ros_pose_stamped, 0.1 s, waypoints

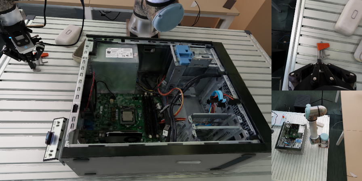R 278 -435 17, 0 0 -100, -15 99 0, 3. Camera 735 -123 484, -59 11 -80, 5 99 10
pose: {position: {x: 0.2776, y: -0.4352, z: 0.0169}, orientation: {x: 0.075, y: -0.997, z: -0.002, w: 0.002}}
gripper: {position: 0.0030}

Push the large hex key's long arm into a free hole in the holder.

pose: {position: {x: 0.2501, y: -0.4377, z: 0.0170}, orientation: {x: 0.132, y: -0.991, z: 0.000, w: 0.001}}
gripper: {position: 0.0000}
